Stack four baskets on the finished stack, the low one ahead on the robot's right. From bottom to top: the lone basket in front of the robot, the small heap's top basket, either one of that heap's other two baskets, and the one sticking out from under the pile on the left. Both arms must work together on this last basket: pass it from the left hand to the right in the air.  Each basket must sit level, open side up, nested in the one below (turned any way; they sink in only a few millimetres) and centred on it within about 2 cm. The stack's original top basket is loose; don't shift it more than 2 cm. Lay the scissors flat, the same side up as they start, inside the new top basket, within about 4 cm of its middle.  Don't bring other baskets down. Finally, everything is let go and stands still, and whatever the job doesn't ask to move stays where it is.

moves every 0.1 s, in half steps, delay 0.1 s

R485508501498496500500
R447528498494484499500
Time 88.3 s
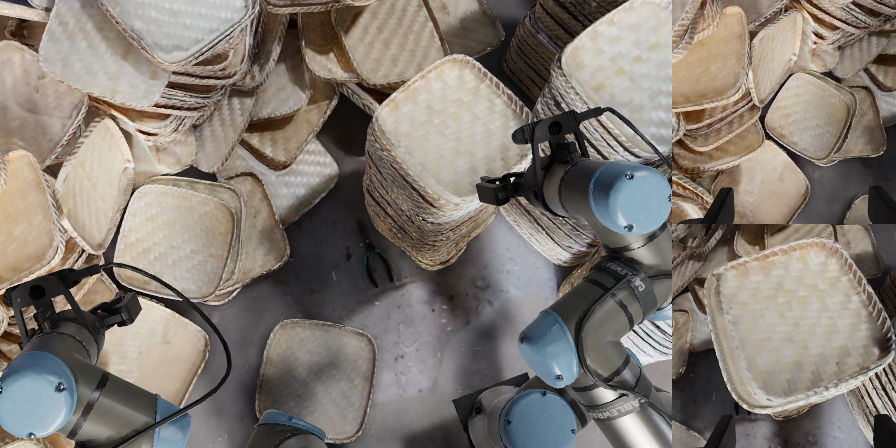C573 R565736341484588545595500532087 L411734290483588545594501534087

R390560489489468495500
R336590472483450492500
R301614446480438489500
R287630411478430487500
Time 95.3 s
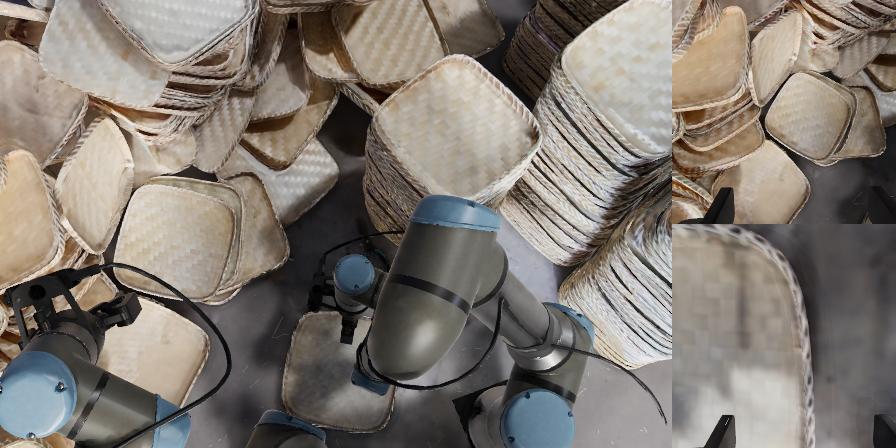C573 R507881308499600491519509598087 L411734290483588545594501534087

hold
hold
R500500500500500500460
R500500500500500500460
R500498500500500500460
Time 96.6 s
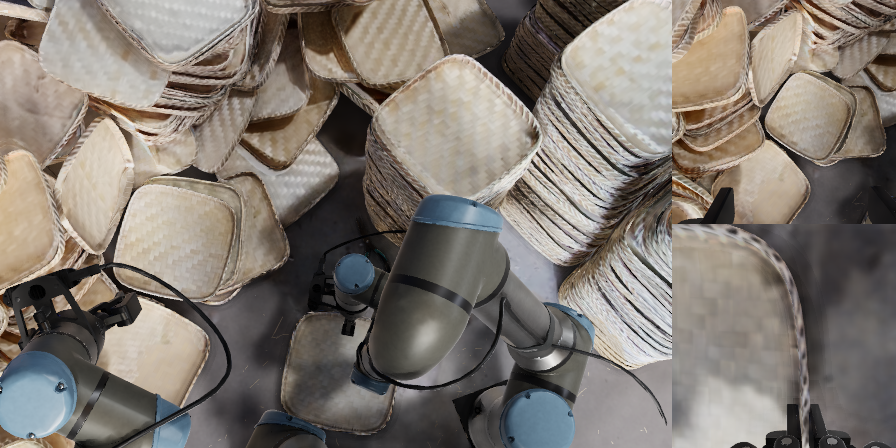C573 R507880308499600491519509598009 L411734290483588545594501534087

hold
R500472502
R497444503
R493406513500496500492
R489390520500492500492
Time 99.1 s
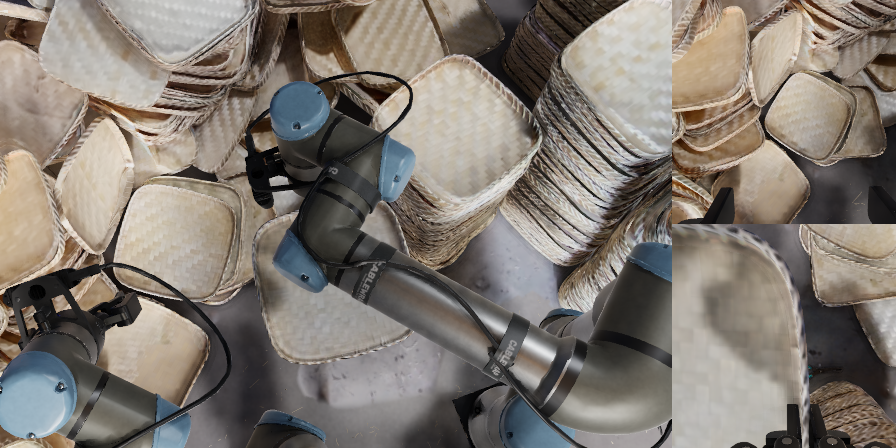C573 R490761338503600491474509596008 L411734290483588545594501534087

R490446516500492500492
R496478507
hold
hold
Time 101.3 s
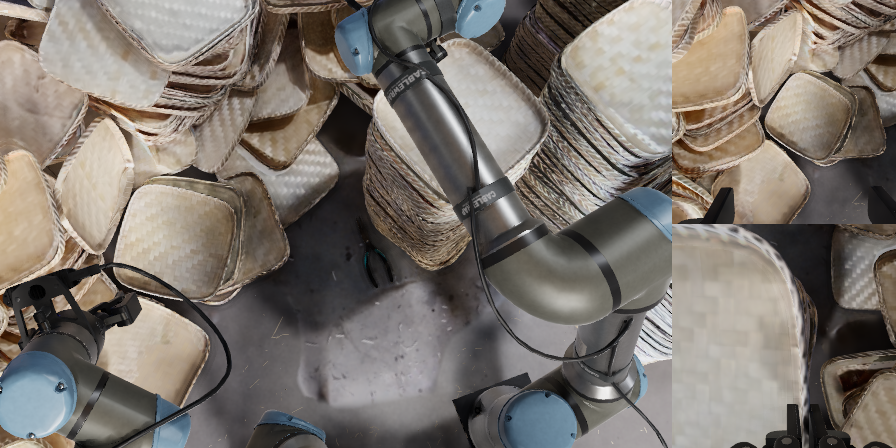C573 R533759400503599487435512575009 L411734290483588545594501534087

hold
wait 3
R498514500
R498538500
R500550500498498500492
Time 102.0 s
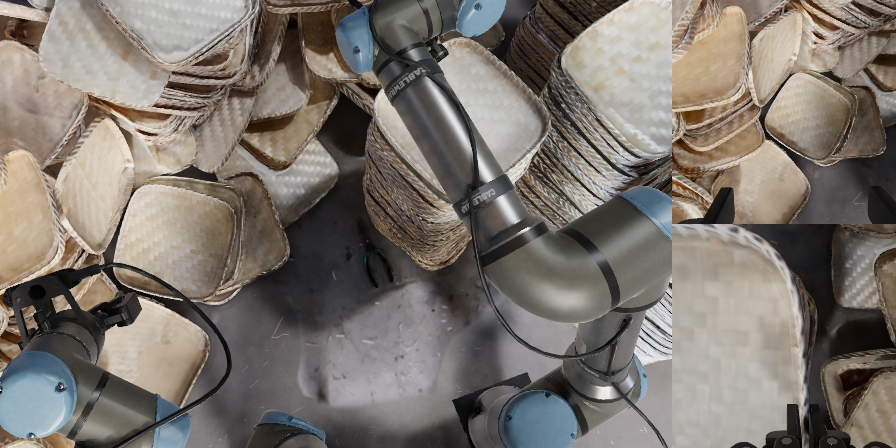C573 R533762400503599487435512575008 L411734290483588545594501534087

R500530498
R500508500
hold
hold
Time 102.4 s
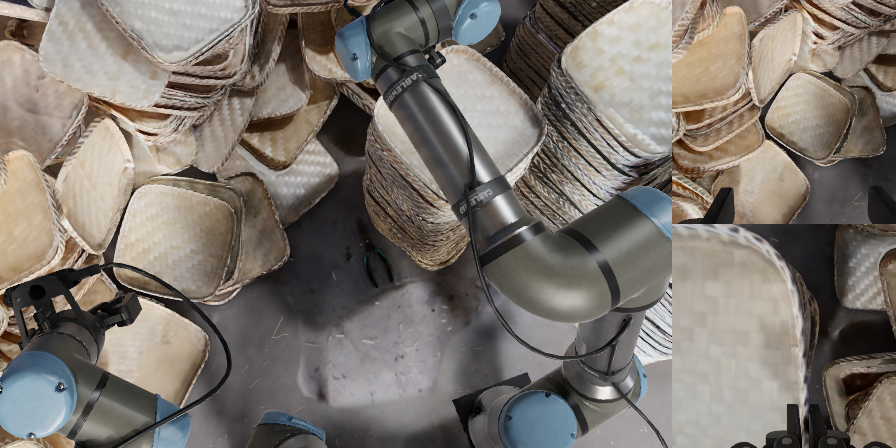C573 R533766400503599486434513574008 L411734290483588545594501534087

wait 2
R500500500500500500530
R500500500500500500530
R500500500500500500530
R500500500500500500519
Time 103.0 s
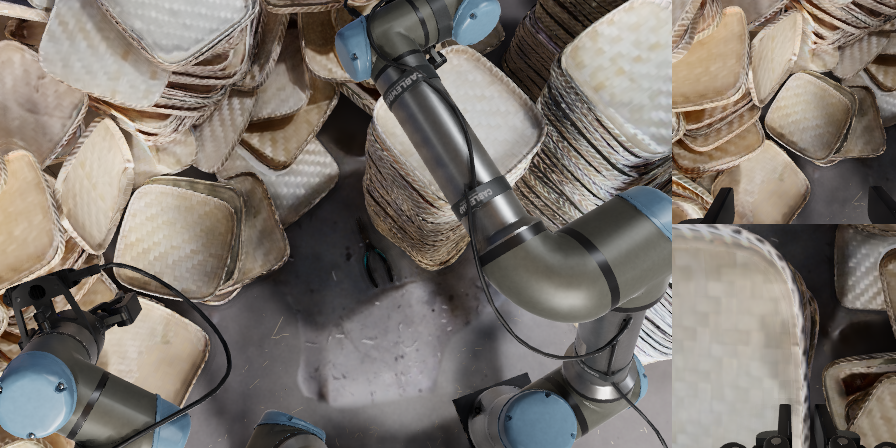C573 R533766400503599486434513574025 L411734290483588545594501534087

R500482500500500500507 L498482508
R498466500 L494466515
R487444493 L490444526
R475436486 L489438530
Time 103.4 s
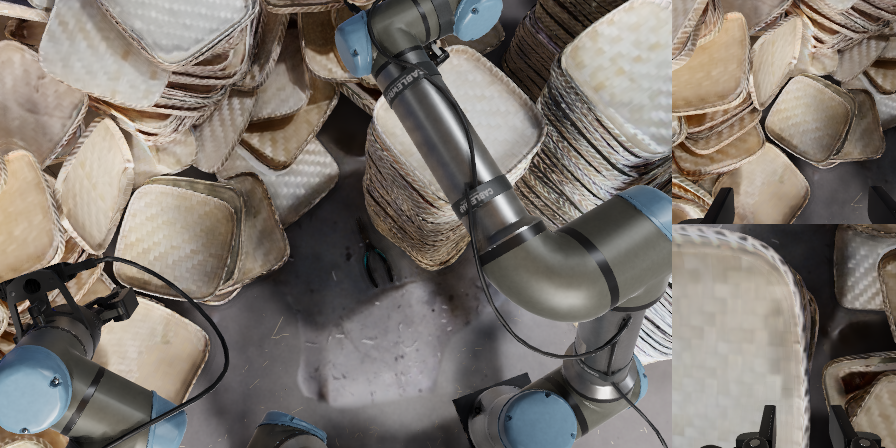C573 R533762400503599486434513574038 L411730292482588545594501534087

R466438480 L491438531
R466448480 L492450525
R478472487 L495472513
R489486495 L497488505
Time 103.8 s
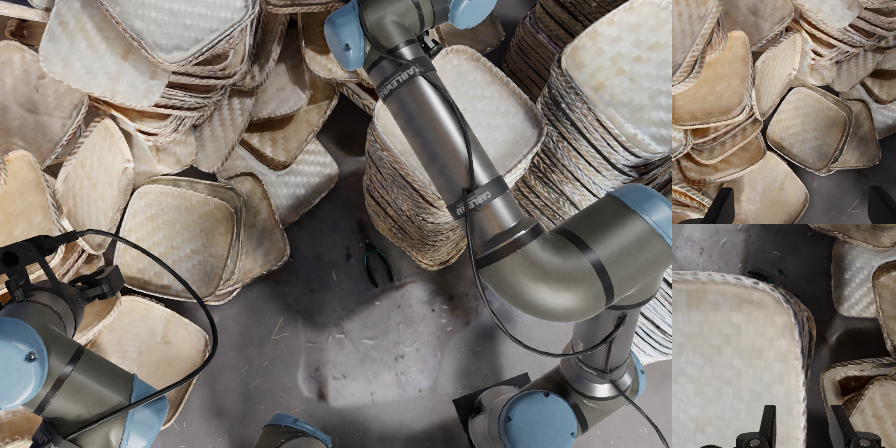C573 R528752397503599486434513574038 L409720297483588545594501534087

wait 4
R492502498
R475510500502502499500
R450524503504506499500
R423542505507510497500
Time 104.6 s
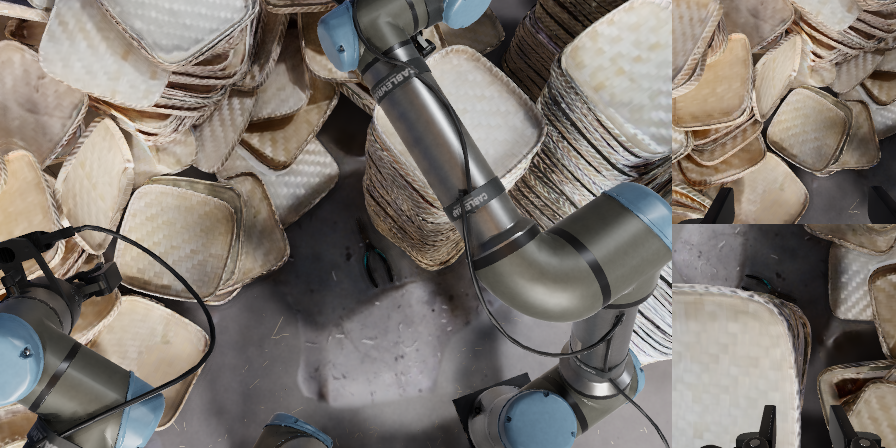C573 R524752397503599487435512575038 L409719297483588545594501534087

R397554501509514498500
R376566496511516496500
R357574487513518497500
R341584477513520499500
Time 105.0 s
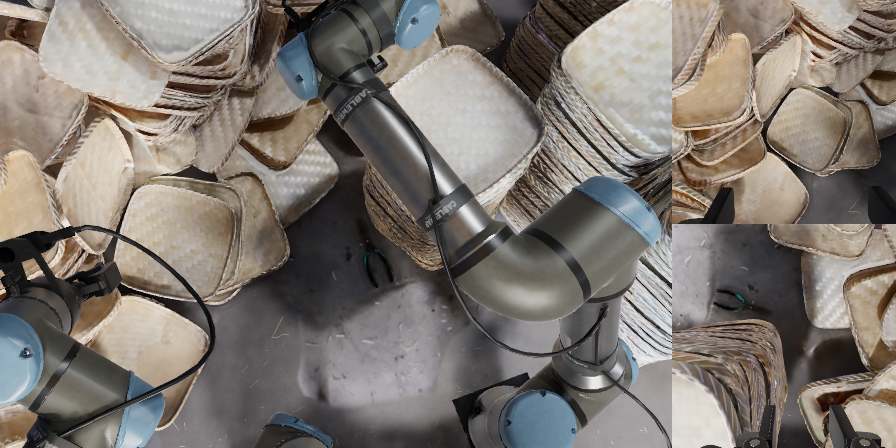C573 R505762397504600493442508581038 L409719297483588545594501534087

R328590464514522501500
R319596448514524501500
R316600433516526504500
R316602418515526506500
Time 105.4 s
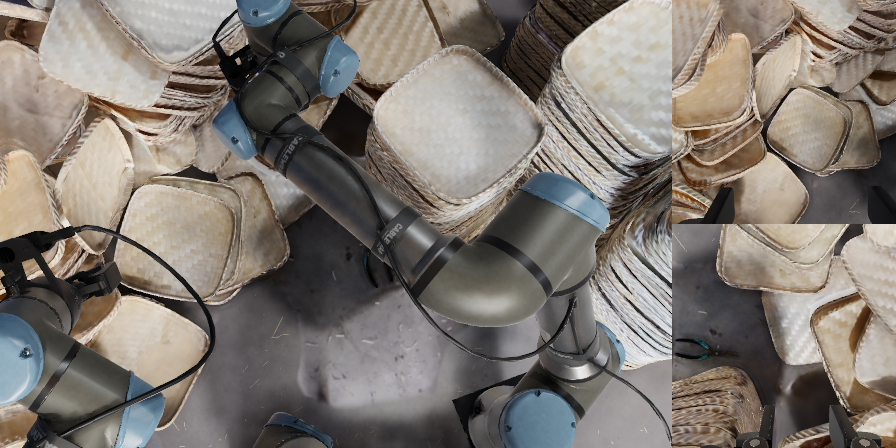C573 R473778390503600501454500589038 L409719297483588545594501534087

R319602405515526508500
R326602390512526509500
R337600380512526511500
R349596372509526512500
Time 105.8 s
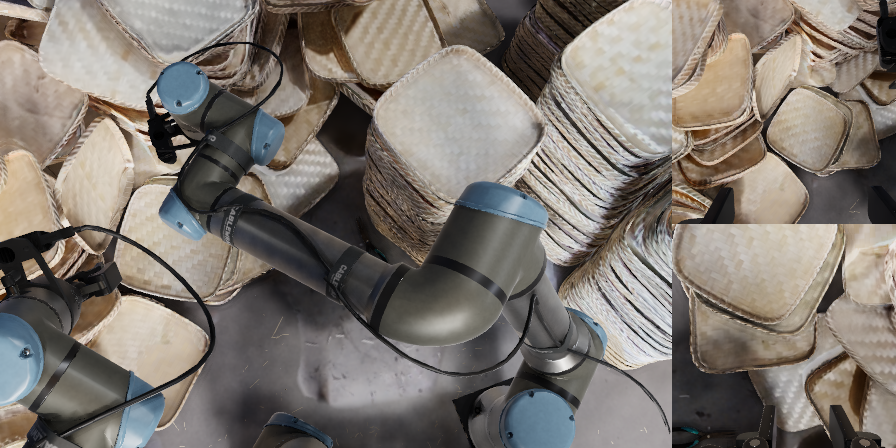C573 R440796372498599510470490595038 L409719297483588545594501534087

R364590370509524512500
R380584370507522512500
R400576374507520512500
R416566384503518513500
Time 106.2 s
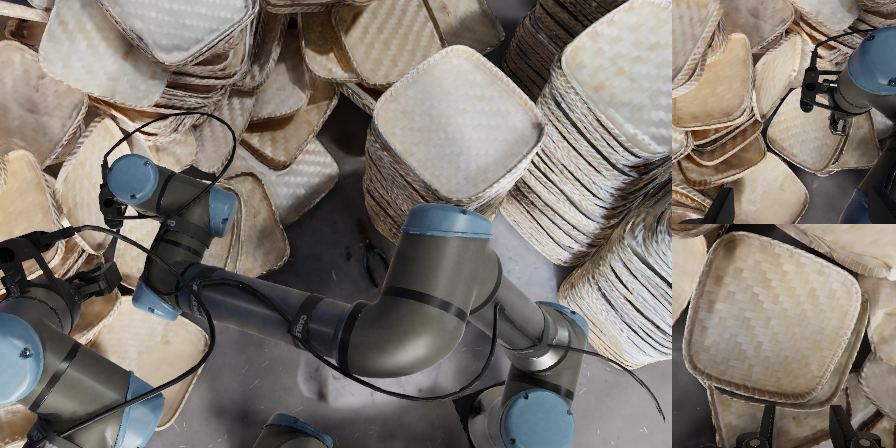C573 R416812348492598517486482597038 L409719297483588545594501534087

R434558396504516511500
R448548414502512509500
R464536434503510507500
R480522462499506504500
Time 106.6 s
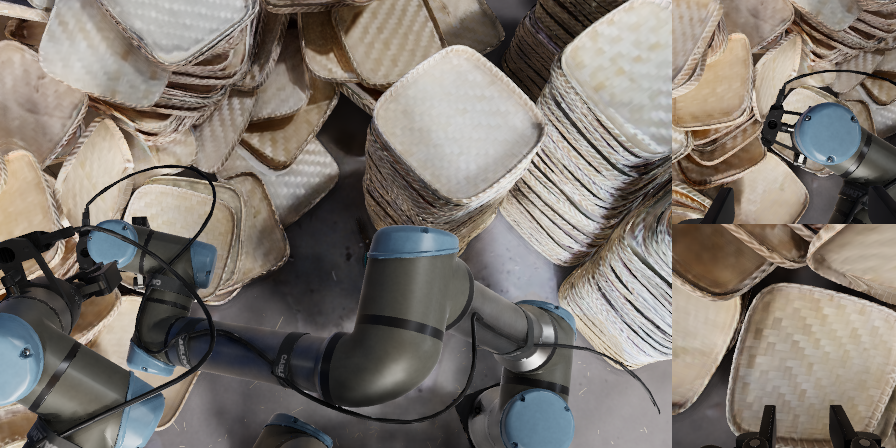C573 R403823329487597520497480598038 L409719297483588545594501534087

R491510484
R499504496
hold
hold
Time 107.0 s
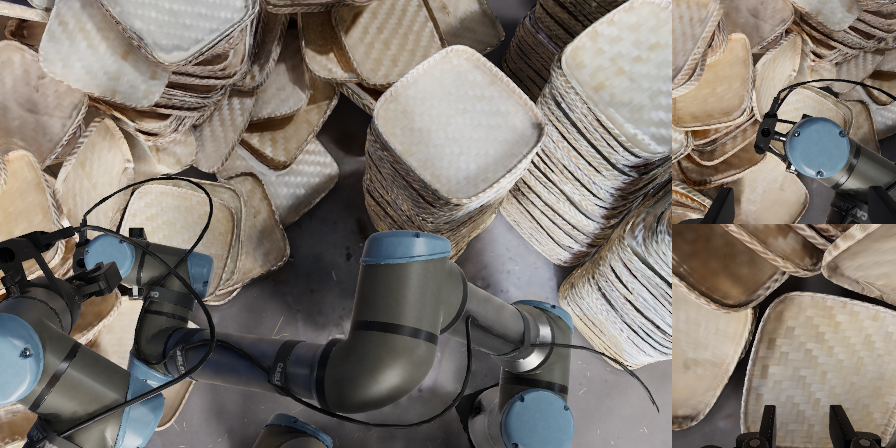C573 R402824327487597519498480598038 L409719297483588545594501534087

hold
R497526495500504500500
R489590485500514502500
R484666474499526504500
R490714463499532506500
R502706464497532505500
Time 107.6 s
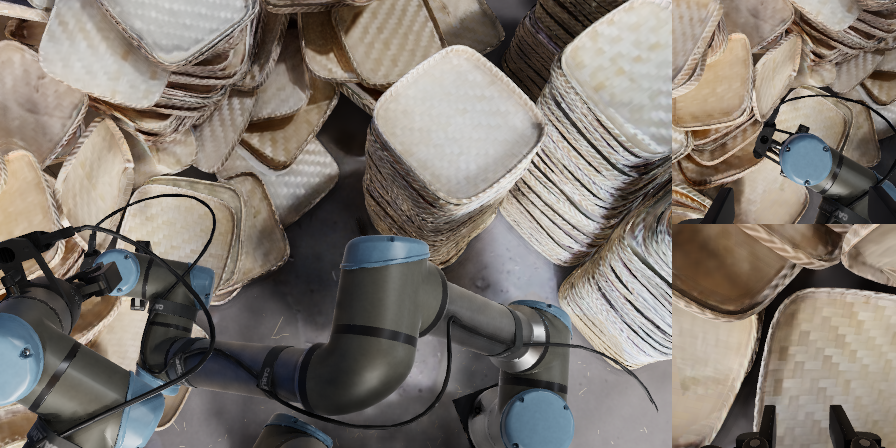C573 R399848322487597521512481597038 L409719297483588545594501534087

R511648472497522503500
R507570487498512501500
R503518495
hold
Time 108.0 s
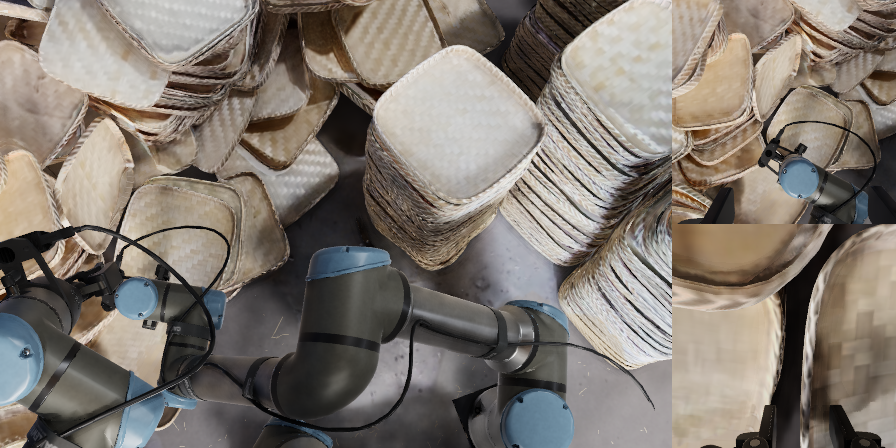C573 R400867319487597521522483596038 L409719297483588545594501534087

hold
hold
R500500500500500500462
R500500500500500500462
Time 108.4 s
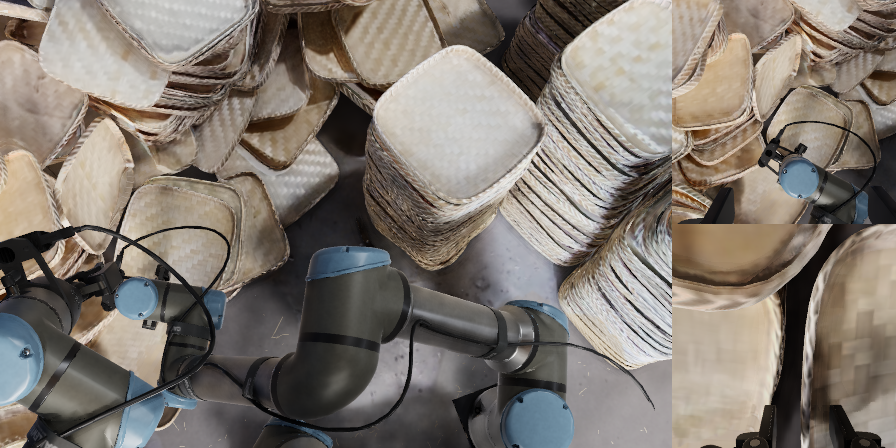C573 R400867319487597521522483596038 L409719297483588545594501534087

R500500500500500500462
R500500500500500500478
R500498500500500500491
R500498500500500500491
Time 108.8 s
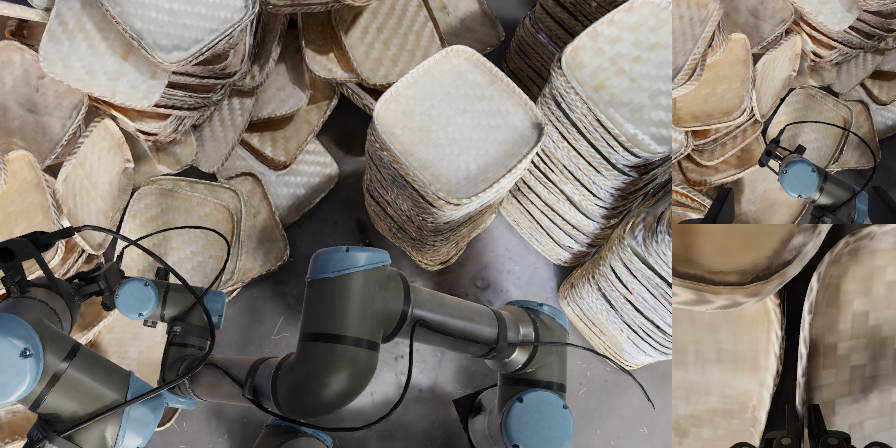C573 R400867319487597521522483596009 L409719297483588545594501534087

R501472502502500500491
R503444505
R525412514500500498491
R545400519499498498491
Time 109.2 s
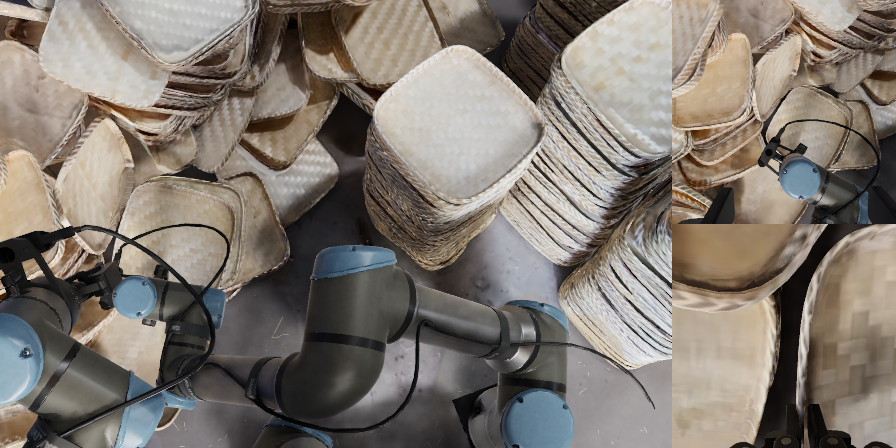C573 R402859319488597521522482596009 L409719297483588545594501534087

R565394528499496496491
R571398529499496496491
R577402530499496494491
R577404530499496496491
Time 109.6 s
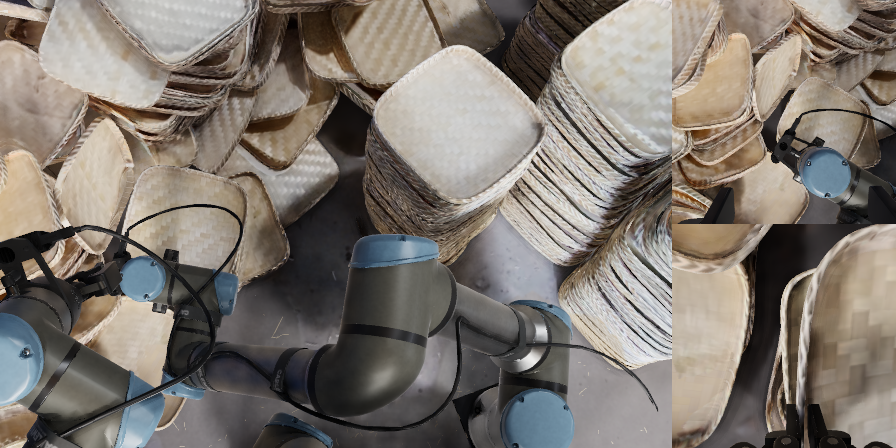C573 R414841324491598520519482596009 L409719297483588545594501534087

R577402530499494496491
R577402530499494496491
R578402528499496494491
R578404528499496494491
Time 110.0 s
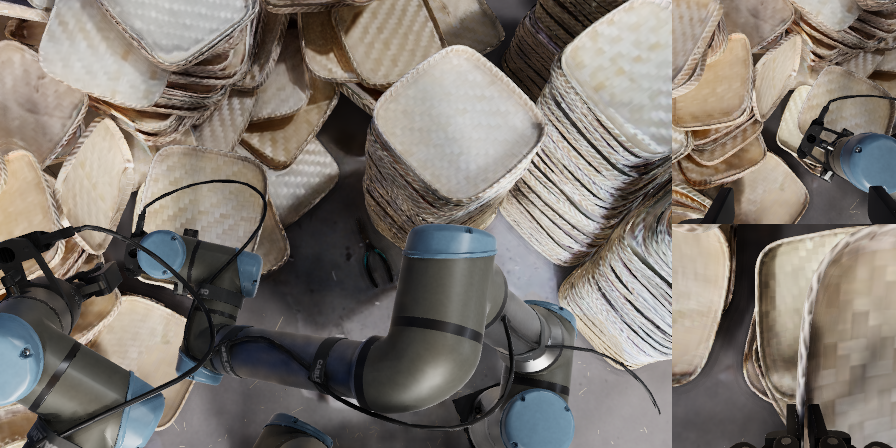C573 R429823329493598519515482597009 L409719297483588545594501534087

R579404531499496494491
R579404531499494496491
R577404530499496496491
R578402528499496496491
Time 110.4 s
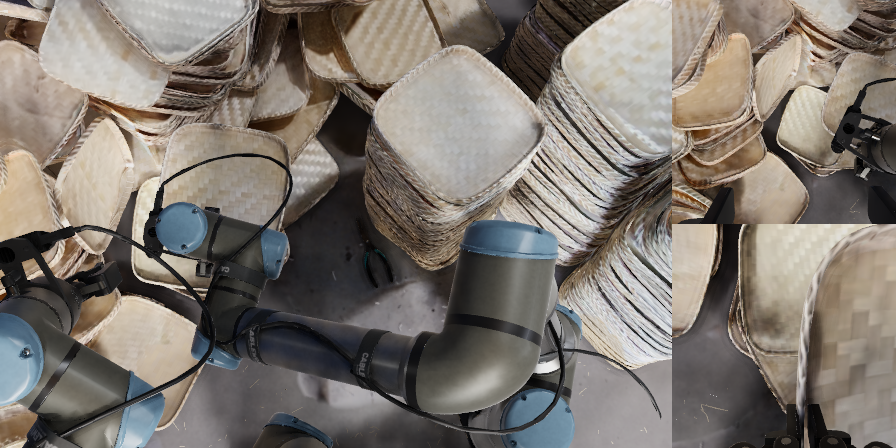C573 R443806334496598518512482598009 L409719297483588545594501534087

R578402528499496494491
R575400530499494496491
R567396528501496496491
R562390525501496496491
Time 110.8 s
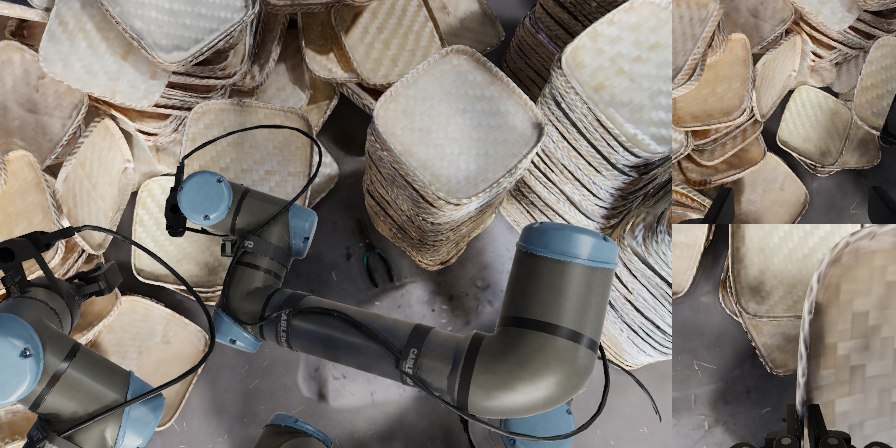C573 R457789339499598517508483598009 L409719297483588545594501534087

R549382520
R541380518499498498491
R524376512
R515374508
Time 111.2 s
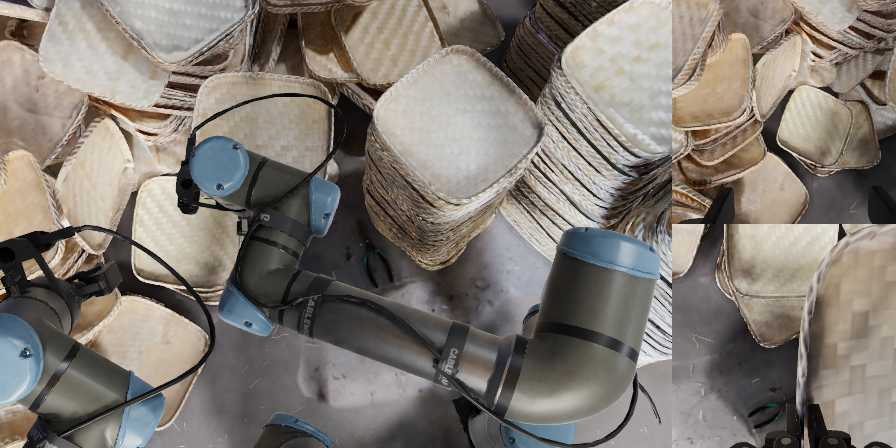C573 R465767342501599517507483598009 L409719297483588545594501534087

R505382503
R503394503
R501438502
R500476502
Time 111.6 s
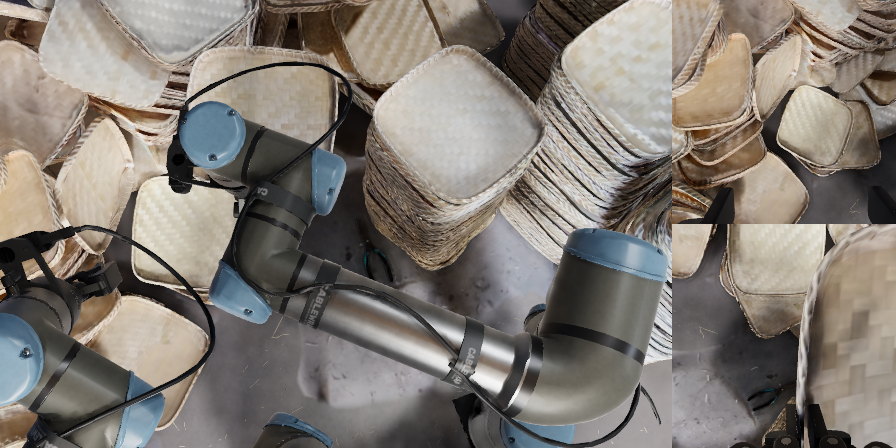C573 R465750342501599517507483598009 L409719297483588545594501534087

hold
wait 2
R529500515500508500491
R604502547498534501491
R702502576493568503491
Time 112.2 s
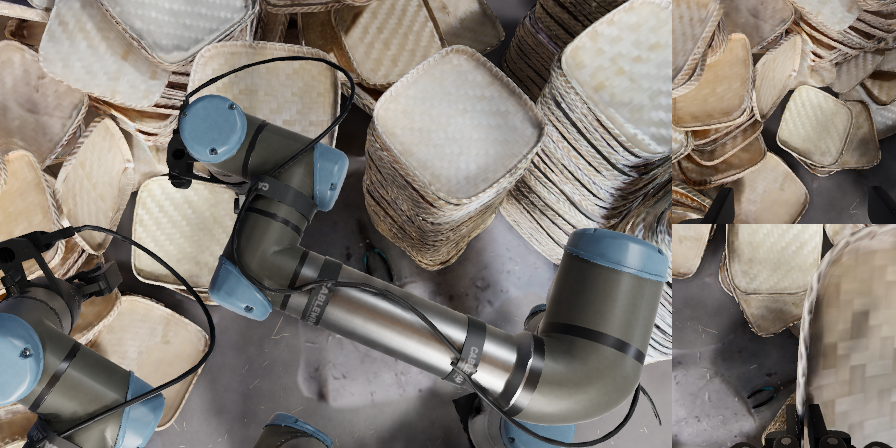C573 R471749345502599517513483598009 L409719297483588545594501534087

R773506578491594504491
R790510553491598504491
R756514522493588503491
R676510502496560501491
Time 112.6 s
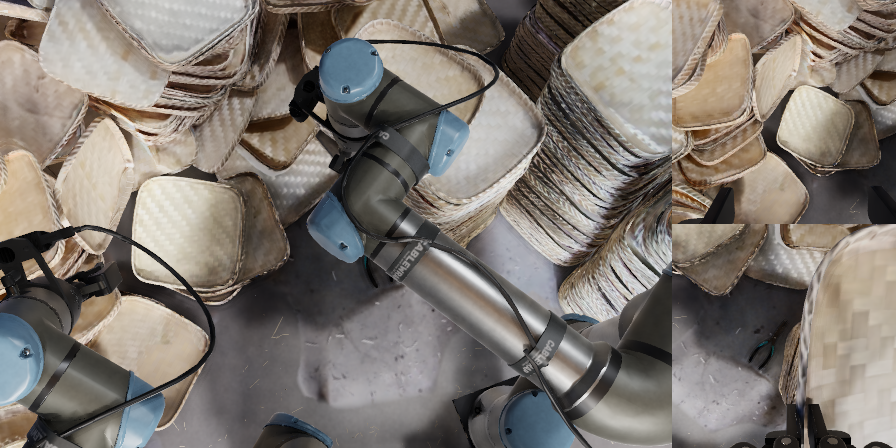C573 R521751356507599508566489575009 L409719297483588545594501534087

R581504496498530500491
R519500498500508500491
hold
hold
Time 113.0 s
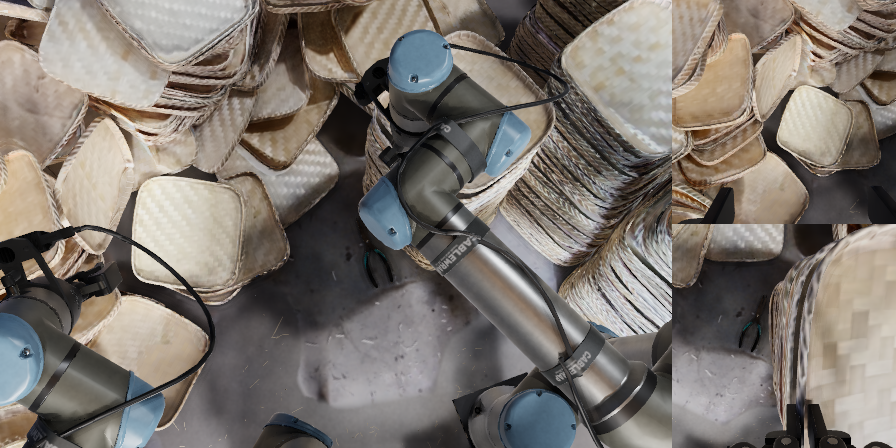C573 R531752356509599506575489566009 L409719297483588545594501534087

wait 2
R500510500
R500536500
R500546498
R500530498
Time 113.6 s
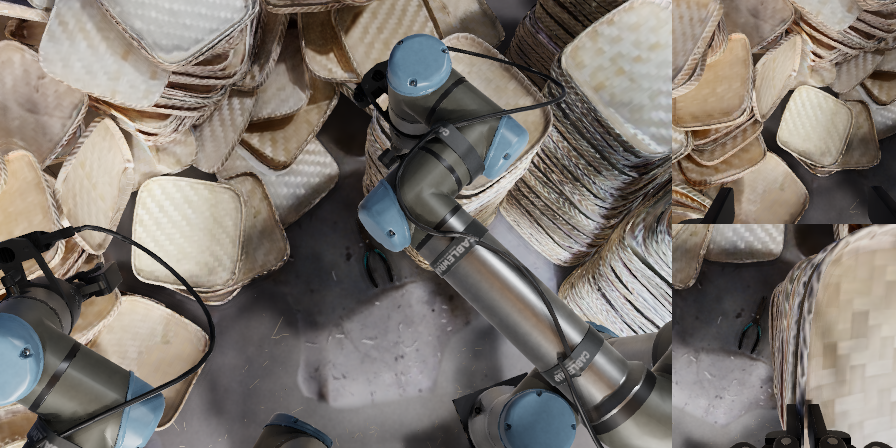C573 R531755356508599506575489566009 L409719297483588545594501534087

R500508500
hold
hold
hold
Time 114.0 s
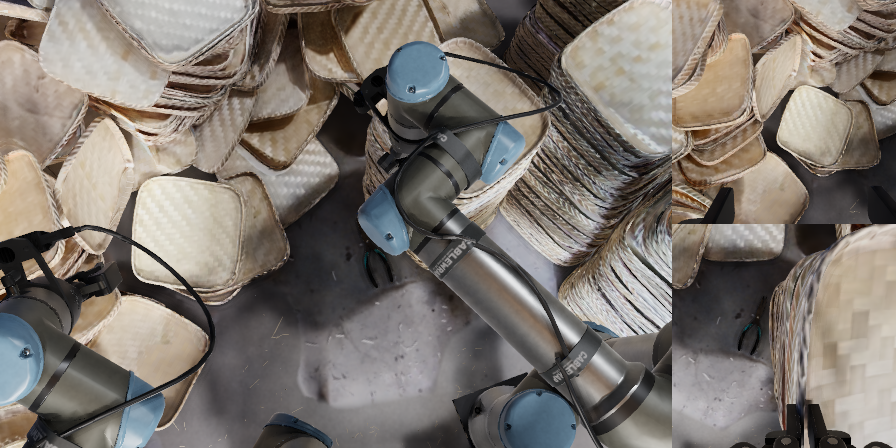C573 R531757356508599506575489566009 L409719297483588545594501534087

R500500500498500500529
R500500500498500500529
R500500498500500500529
R502498500500500500519
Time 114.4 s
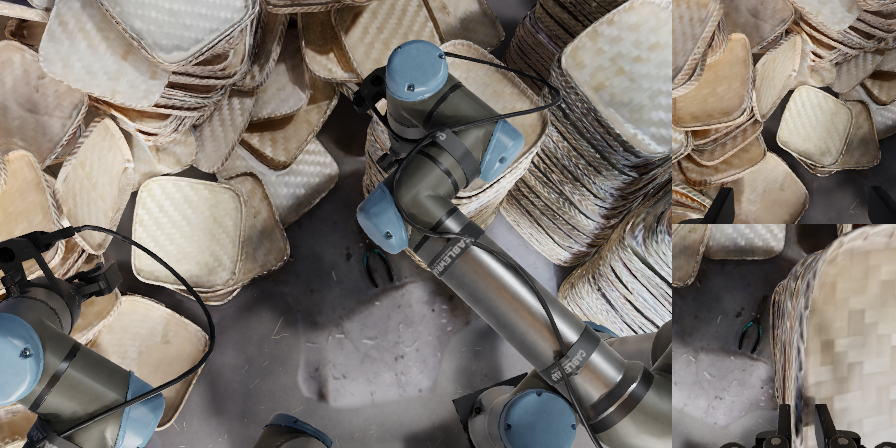C573 R531758356509599506575490566025 L409719297483588545594501534087

R500478500500500500506
R498456500
R482440496
R469438493
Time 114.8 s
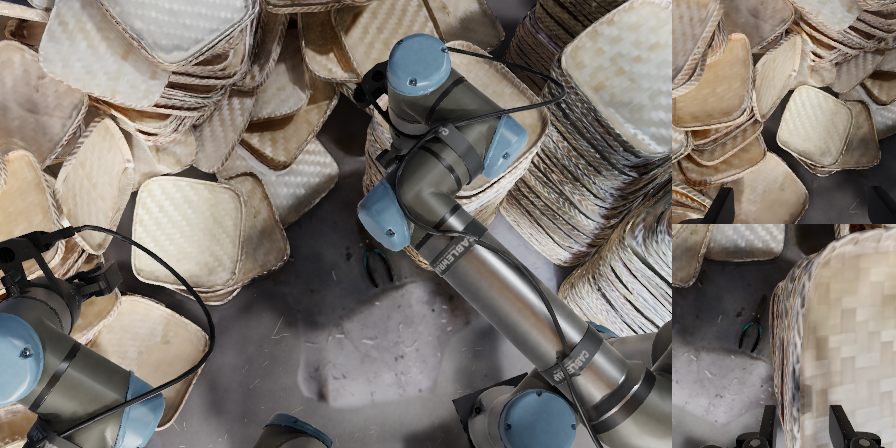C573 R530751356509599506575490566038 L409719297483588545594501534087

R473462494
R488484497
hold
hold
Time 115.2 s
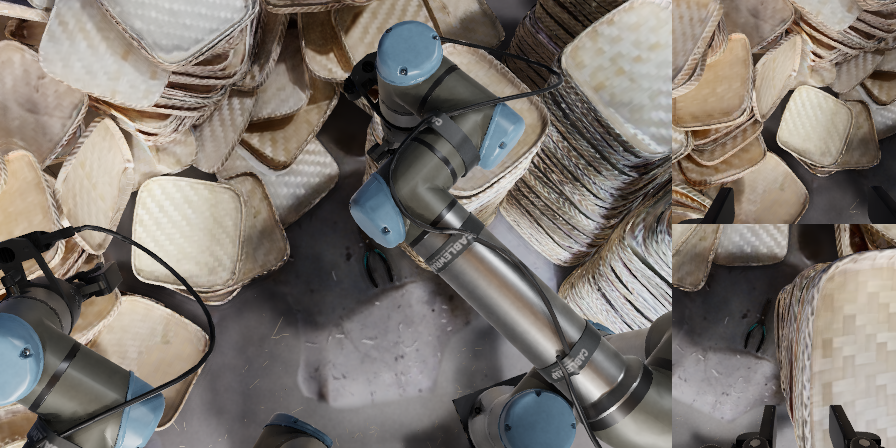C573 R527746355509599506575490566038 L409719297483588545594501534087

hold
R482508506500496500500
R434532520501488502500
R362564536503476503500
R293602542507464504500
R242638532507456504500
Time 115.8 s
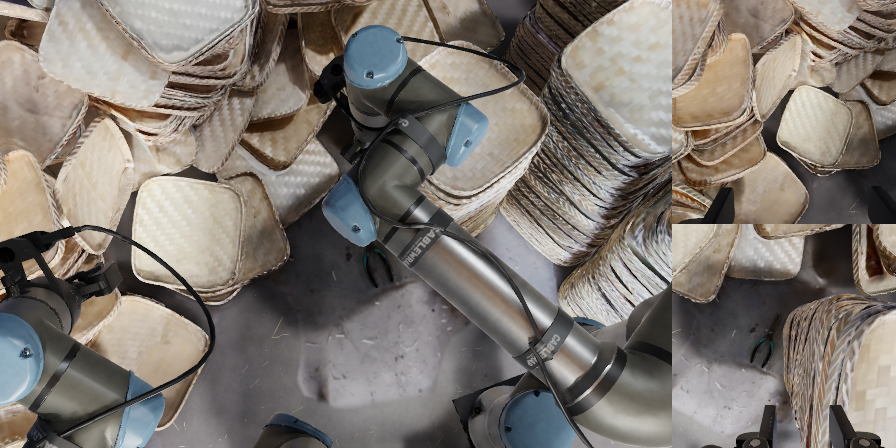C573 R506756360506599509566489574038 L409719297483588545594501534087

R324598515505470503500
R308618494505468503500
R272650472507460506500
R302636470505464503500
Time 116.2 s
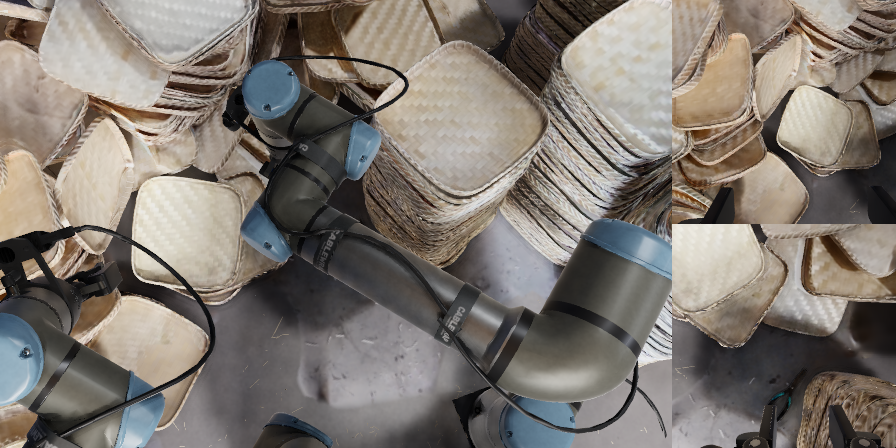C573 R465781360501599514547488588038 L409719297483588545594501534087

R315638449505464503500
R306658424505462505500
R331642430503466503500
R363630425503470503500
